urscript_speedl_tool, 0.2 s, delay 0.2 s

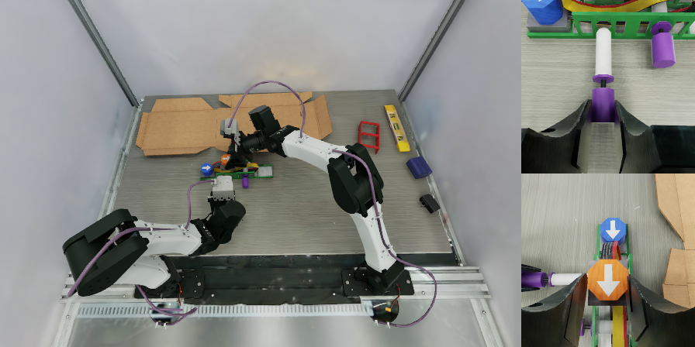R -120 751 489, -90 43 -5, -4 4 100, 38. L -128 815 371, -5 42 91, 100 1 5, 22. Camera 853, -1 87 50, 100 2 0

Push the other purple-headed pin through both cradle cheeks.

speedl(in_tool([0.000, 0.000, 0.000, -0.01, 0.00, 0.00]), a=5) # right
rq_move(255) # right
speedl(in_tool([0.009, -0.001, 0.013, 0.00, 0.00, 0.00]), a=5) # left
rq_move(255) # left
